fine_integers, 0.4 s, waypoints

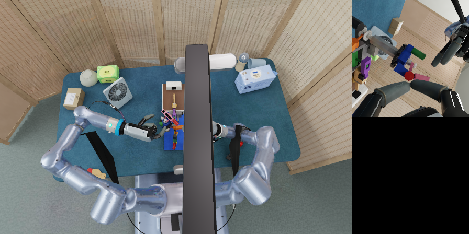R 282 -27 338, 41 88 -25, -39 41 82, 0, tips 2 85 127, 6 112 132, -7 87 84, -25 86 81, -44 91 80. L 299 75 373, 63 -74 -23, -77 -64 -3, 62, tips -1 54 138, 0 135 146, 11 83 87, 29 84 82, 48 90 80. Camera -38 22 1253, 37 -2 -93, -8 -100 -1
28215,-2740,33771,-1249,21014,14408,0,244,8546,12677,567,11174,13246,-692,8681,8372,-2512,8620,8076,-4428,9098,8023,29912,7465,37300,19179,-9237,15445,6182,-114,5382,13769,4,13544,14591,1114,8282,8708,2896,8361,8227,4774,8957,7999

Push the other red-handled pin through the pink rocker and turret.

28563,-1399,33174,-1291,21006,14391,0,245,8546,12677,568,11165,13241,-692,8681,8374,-2510,8620,8068,-4428,9098,8022,29938,7478,37317,19190,-9225,15458,6873,-115,5447,13767,5,13534,14590,1112,8283,8697,2896,8362,8227,4774,8957,7999
